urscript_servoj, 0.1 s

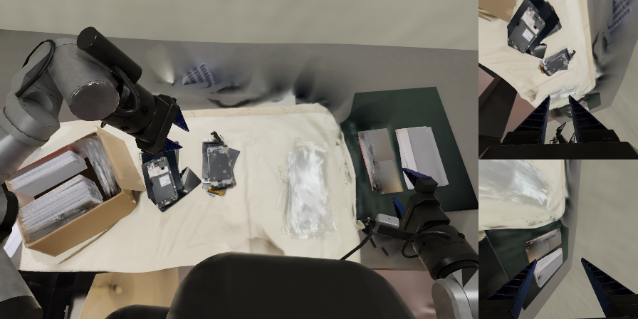R joints 32 -41 -18 -136 137 -40 3, 345 -372 180, 80 12 -59, 58 8 81, 92. L joints -61 65 -35 -101 91 86 -29, 409 159 252, 11 -31 -95, 94 -28 20, 40. Camera 146 8 871, 33 2 -94, 6 -100 0
servoj([0.5512, -0.7130, -0.3132, -2.3661, 2.3882, -0.6941, 0.0595]) # right
rq_move(27) # right
servoj([-1.0639, 1.1344, -0.6167, -1.7698, 1.5962, 1.4987, -0.5078]) # left
rq_move(156) # left

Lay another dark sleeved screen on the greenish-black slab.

halt
